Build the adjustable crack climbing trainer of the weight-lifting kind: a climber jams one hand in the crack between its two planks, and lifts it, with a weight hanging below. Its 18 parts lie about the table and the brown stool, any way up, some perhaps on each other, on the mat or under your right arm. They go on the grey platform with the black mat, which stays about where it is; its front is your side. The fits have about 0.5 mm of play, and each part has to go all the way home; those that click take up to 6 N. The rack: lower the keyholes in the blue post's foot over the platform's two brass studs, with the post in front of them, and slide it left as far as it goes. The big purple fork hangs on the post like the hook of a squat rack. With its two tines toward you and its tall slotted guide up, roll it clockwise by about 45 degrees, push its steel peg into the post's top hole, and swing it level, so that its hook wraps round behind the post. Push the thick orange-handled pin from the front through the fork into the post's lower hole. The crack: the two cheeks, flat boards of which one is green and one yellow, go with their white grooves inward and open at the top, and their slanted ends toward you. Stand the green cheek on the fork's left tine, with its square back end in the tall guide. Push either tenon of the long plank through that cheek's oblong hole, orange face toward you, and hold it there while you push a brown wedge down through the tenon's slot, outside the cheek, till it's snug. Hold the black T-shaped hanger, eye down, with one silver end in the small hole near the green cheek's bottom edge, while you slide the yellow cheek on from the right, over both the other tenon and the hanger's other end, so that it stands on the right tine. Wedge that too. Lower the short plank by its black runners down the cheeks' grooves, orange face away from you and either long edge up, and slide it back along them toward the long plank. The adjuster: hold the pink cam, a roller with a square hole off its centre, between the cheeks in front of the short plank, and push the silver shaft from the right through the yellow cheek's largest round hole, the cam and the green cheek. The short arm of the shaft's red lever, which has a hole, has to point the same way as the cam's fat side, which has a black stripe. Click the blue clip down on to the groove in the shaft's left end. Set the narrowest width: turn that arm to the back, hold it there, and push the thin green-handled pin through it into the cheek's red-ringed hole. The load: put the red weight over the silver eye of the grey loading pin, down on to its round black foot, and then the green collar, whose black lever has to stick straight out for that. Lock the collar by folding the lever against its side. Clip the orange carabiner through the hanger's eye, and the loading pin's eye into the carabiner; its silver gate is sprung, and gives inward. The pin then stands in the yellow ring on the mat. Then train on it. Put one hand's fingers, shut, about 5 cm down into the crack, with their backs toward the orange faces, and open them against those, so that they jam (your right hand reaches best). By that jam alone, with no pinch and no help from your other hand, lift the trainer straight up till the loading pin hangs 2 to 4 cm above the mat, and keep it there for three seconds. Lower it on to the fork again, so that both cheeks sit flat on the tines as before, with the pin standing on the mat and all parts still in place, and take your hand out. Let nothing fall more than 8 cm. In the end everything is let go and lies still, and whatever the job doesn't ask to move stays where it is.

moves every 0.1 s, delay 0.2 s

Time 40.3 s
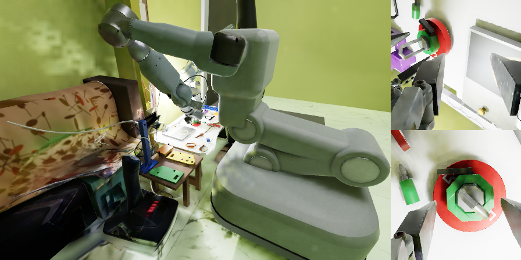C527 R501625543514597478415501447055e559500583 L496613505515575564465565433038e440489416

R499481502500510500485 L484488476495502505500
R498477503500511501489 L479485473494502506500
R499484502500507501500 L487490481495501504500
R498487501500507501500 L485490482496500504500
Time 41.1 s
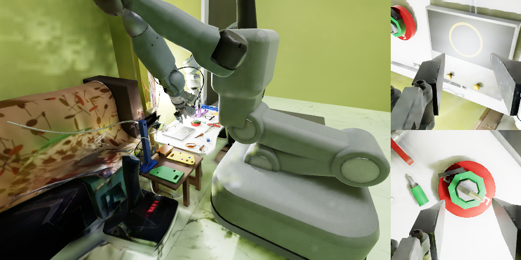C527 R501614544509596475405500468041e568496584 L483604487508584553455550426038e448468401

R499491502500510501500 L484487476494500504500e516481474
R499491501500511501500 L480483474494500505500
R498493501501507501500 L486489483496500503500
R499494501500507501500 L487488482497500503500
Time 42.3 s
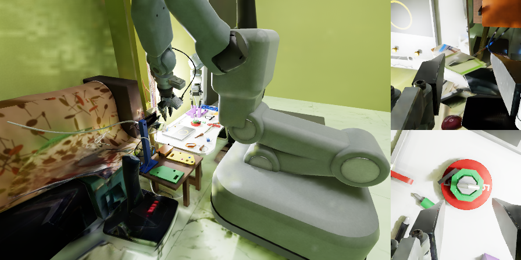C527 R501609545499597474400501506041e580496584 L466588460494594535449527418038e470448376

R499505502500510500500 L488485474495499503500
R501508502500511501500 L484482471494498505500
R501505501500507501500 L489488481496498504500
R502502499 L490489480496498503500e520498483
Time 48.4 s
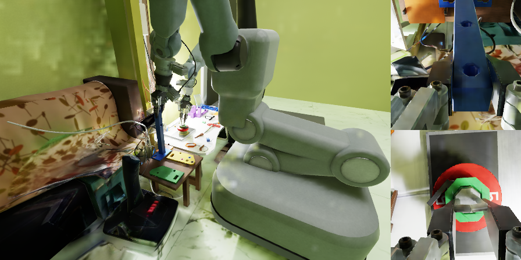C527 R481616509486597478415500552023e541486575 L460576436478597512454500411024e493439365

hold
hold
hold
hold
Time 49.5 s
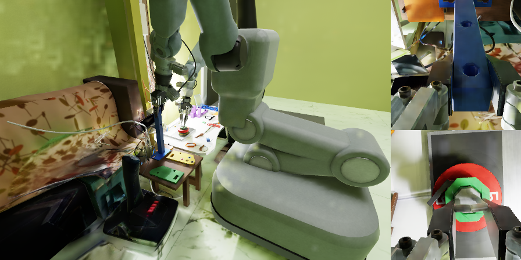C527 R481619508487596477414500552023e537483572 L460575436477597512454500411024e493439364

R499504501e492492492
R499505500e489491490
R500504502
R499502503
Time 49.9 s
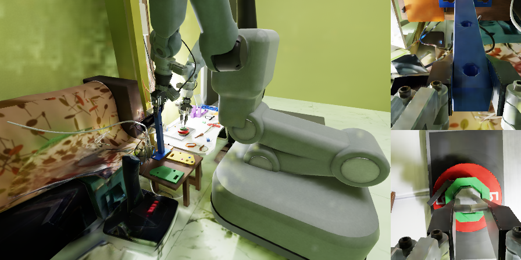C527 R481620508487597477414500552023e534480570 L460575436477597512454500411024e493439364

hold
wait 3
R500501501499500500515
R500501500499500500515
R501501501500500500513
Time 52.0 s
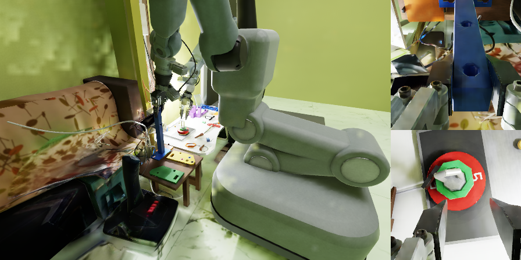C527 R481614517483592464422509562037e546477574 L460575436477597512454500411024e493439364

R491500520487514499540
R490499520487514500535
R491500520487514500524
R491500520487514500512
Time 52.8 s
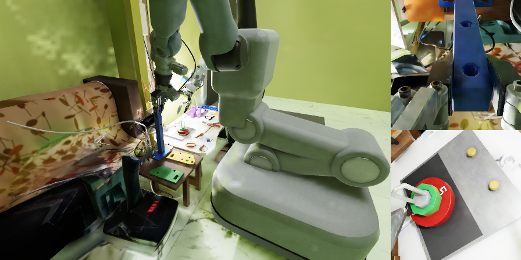C527 R475613530465573441451540578101e561491582 L460575436477597512454500411024e493439364

R493499513492508501500
R496499507495504501500e507510502
R497500507497504500500
R496498506496505500500
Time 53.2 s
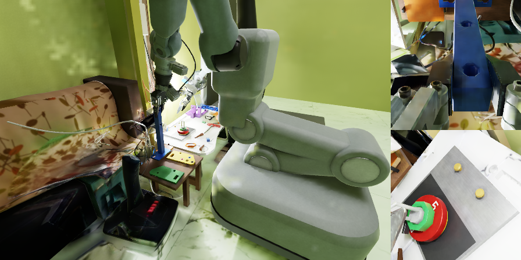C527 R472613536457565437462550578101e565496584 L460575436477597512454500411024e493439364

R496499507495505500500
R497500507495505500500
R496499507496504500500
R497499507496504501500
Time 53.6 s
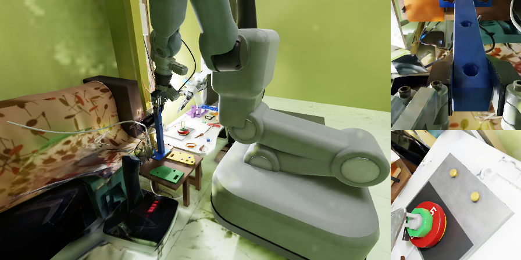C527 R471612538453561436467555577101e566499584 L460575436477597512454500411024e493439364

R497499504497503501500
R499500502
R498499500
hold
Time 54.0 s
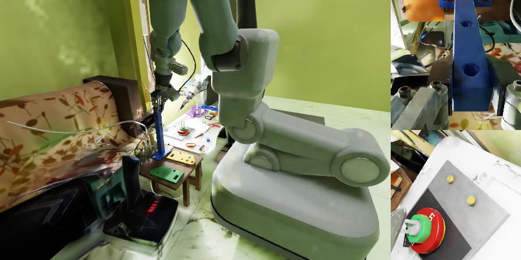C527 R471612540450558435470558576101e567500585 L460575436477597512454500411024e493439364

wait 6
L508497513500501500490
L515495526500502500490
L518494532500504500490
L511496518
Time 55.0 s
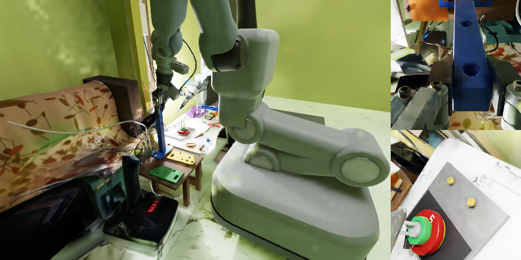C527 R470612540450558435470558575101e567501585 L461574440477597512454500411024e492438367

L510495519
L514493526500502500490
L517492532500504500490e493493528
L510495520e494497516
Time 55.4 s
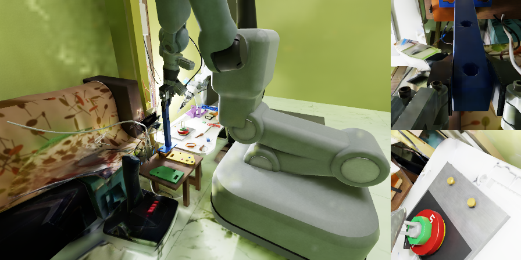C527 R470612540450557435470558575101e567501585 L467572449478597513451501413024e490435376

L510494520
L513492525499501500490
L515489532
L509493521
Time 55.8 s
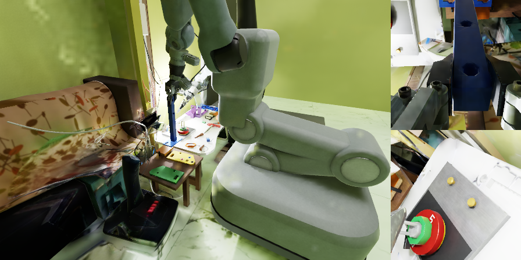C527 R470612540450557435470558575101e567501585 L472570459479597513449500414024e489432385

L507491521e495500512
L509489526e493501516
L510485535
L505490523
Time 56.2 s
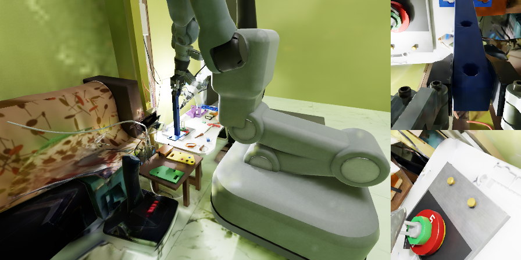C527 R470612540450557435470558575101e567501585 L477566468479597512449500414024e489430393

L504491523
L505490527e487505517
L506486536e483507520
L505491524
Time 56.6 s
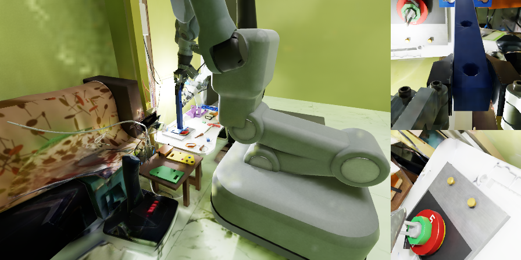C527 R470612540450557435470558575101e567501585 L479562478478597512449499414024e489430401

L502495525
L499496530
L500495539e480513528
L500496524e475515513
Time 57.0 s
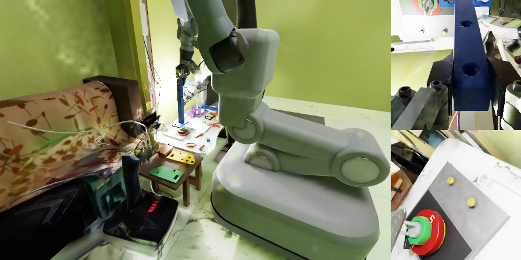C527 R470612540450557435470558575101e567501585 L480559489478597513448500414024e484432408

L497499524
L491498529
L488497537e481517525
L492498522e477518513
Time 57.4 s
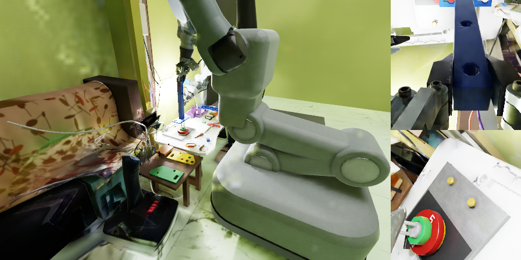C527 R470612540450557435470558575101e567501585 L479558500479597513448500414024e478436416

L491503521
L484505525
L477506531e480523520
L481516524e474529518
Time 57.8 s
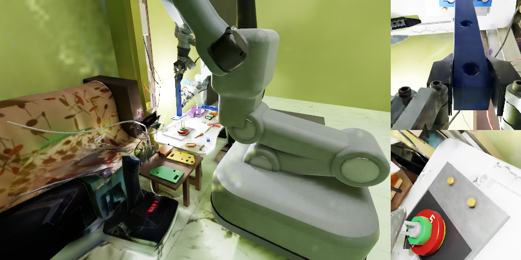C527 R470612540450557435470558575101e567501585 L475558511479597513448500415024e471442423

L488527518
L493530512
L495518507e483522507
L498515502e480524502
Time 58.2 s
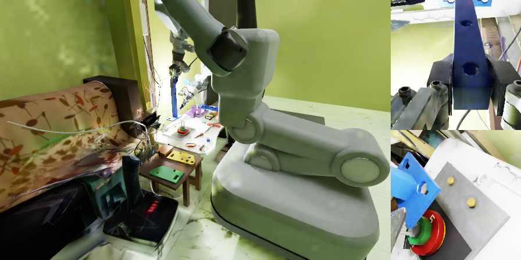C527 R470612540450557435470558575101e567501585 L467565519478597513448500414024e464451431

L502517502
L503518500
L501515500e488519502
L501512499e485521500
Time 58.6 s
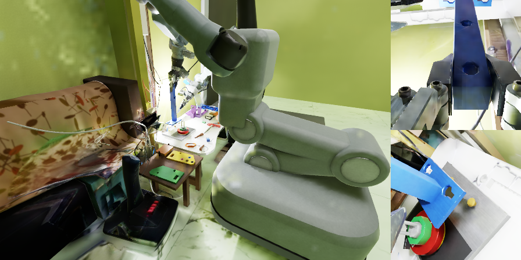C527 R470612540450557435470558575101e567501585 L466572521478597513449500414024e458459433

L503510500
L503507501
L501507500
L501508500e489518499
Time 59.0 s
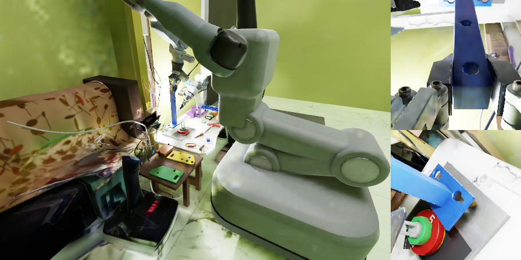C527 R470612540450557435470558575101e567501585 L466576521478597513449500414024e454465434

L501508500e488521499
L504506500
L502502501
hold
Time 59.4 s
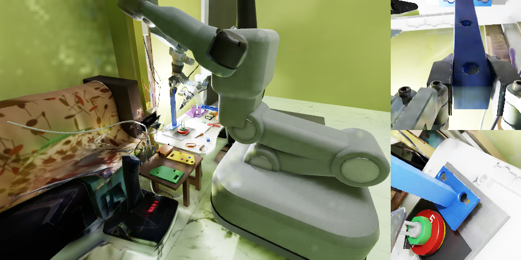C527 R470612540450557435470558575101e567501585 L466579521478597513449500414024e451470434

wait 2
L501503500501501501490
L501507500
L502507498
L501506498e494512500
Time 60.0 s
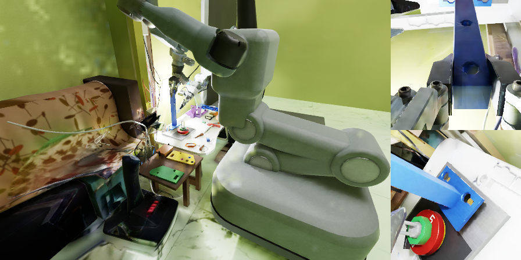C527 R470612540450557435470558575101e567501585 L466580521478596514448500415024e451471434

L501505500e493514500
L503506499
L503507499
L503509498
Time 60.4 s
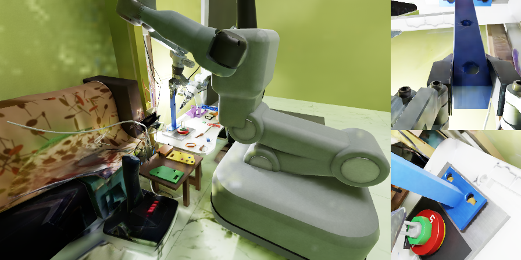C527 R470612540450557435470558575101e567501585 L465581521477596514448500415024e449474434

L503511498
L504510497e496510502
L505510497e496510501
L506510496
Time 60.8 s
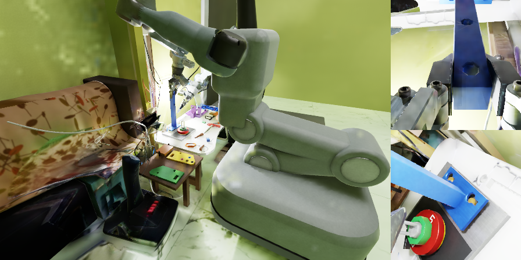C527 R470612540450557435470558575101e567501585 L465581522476596515448500415024e449475434

L506510496
L506510495
L506510495
L507510495
L507510495
L507510495
L507510495
L507510495
L507510495
L507510495
L507507495499500499490
L507504495
L507502495500501500490
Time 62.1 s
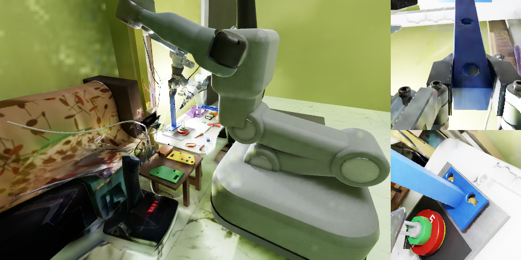C527 R470612540450557435470558575101e567501585 L464581522476596515449501414024e448476434

L506500496500500501490
L505500497
L503500498
hold
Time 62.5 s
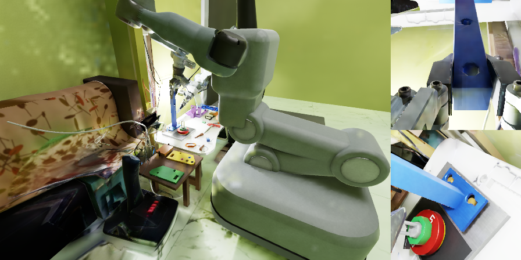C527 R470612540450557435470558575101e567501585 L466581521475596516449501414024e449476434

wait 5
L500500500
L499500501500501499490
L499502501
L498504501
L499505501
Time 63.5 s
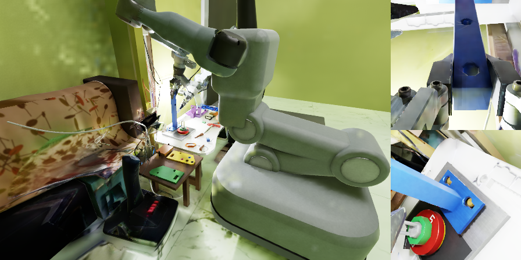C527 R470612540450557435470558575101e567501585 L466582521475596515448500415024e449476434

L499505501
L500506501
L500506501
L500504501e497508501
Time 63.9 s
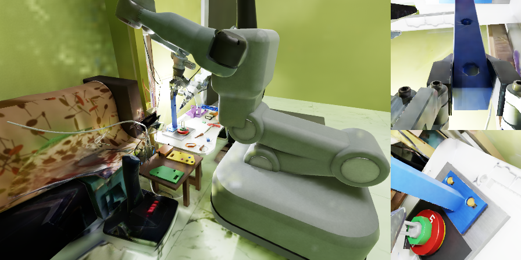C527 R470612540450557435470558575101e567501585 L466583521476596515448500414024e448477434

L500502501e497507500
hold
hold
hold
